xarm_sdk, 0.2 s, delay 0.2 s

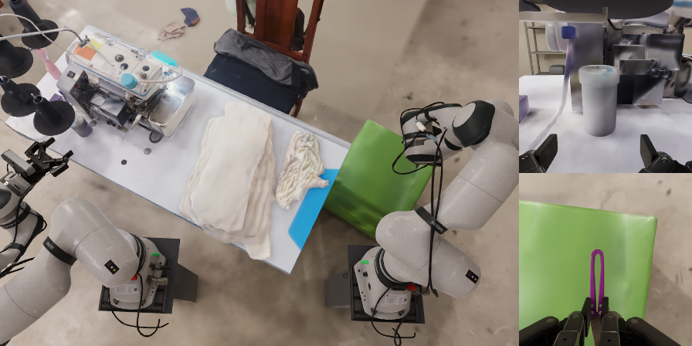R 468 -644 -166, 20 -9 -98, -42 -91 0, 15. L 389 718 44, 83 -53 -17, -54 -84 2, 89. Camera -152 -2 1289, 35 1 -94, 4 -100 0
right.set_servo_cartesian([467.5, -644.4, -166.2, -179.7, -12.8, -24.7])
right.set_gripper_position(141)
left.set_servo_cartesian([389.4, 717.8, 43.6, 174.2, -80.1, -26.7])
left.set_gripper_position(850)

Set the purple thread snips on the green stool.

right.set_servo_cartesian([472.6, -658.7, -301.7, -179.8, -13.8, -28.7])
right.set_gripper_position(0)
left.set_servo_cartesian([388.6, 717.9, 43.6, 177.0, -79.0, -30.3])
